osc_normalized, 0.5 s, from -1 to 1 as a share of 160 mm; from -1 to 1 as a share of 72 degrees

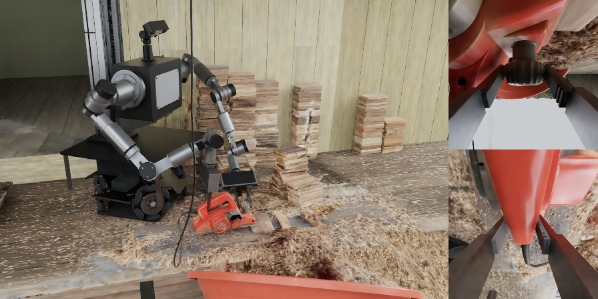R 343 -177 135, -6 -4 -100, 58 -81 0, 29. L 477 -75 107, 48 -74 -47, 84 54 0, 44. Camera 942 -1615 951, -32 88 -34, 94 34 0

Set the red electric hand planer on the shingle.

[0.147, 0.085, 0.000, 0.019, -0.026, 0.057, 1.00, 0.100, 0.138, 0.004, 0.002, -0.001, 0.058, 1.00]
